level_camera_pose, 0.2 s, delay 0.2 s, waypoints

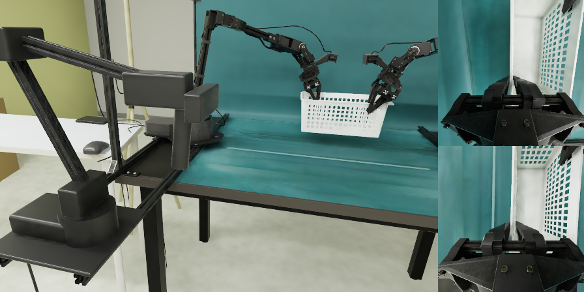R 516 236 1026, -45 89 11, 22 -1 98, 6. L 387 244 1191, 42 90 -12, -23 -3 -97, 3. Camera 398, 0 35 94, 100 -1 0
R629559507455589511522499598006 L597561548542590488477497403003

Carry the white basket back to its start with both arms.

R626557499453588511523501597000 L594559540543590489476499403000
